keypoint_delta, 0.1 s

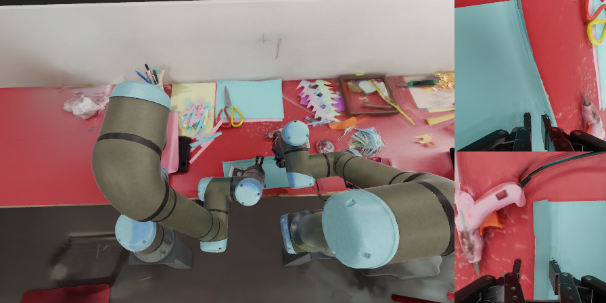R 185 979 492, -3 97 26, 12 26 -96, 36. L 112 987 439, 20 77 61, 24 -64 73, 15. Camera 1017, -1 89 46, 100 1 0

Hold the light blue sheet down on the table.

R500502500501501496499498504 L499502501502497503500502497
